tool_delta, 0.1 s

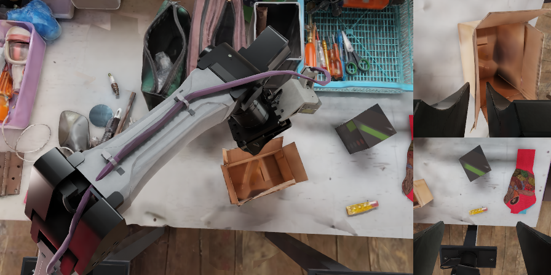R 369 347 77, 0 87 50, 100 1 -2, 87. L 88 570 96, 50 82 -28, 21 -43 -88, 20. Camera 692, -2 98 19, 100 2 0

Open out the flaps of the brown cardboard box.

R467502541507517490500 L502500497500500500501
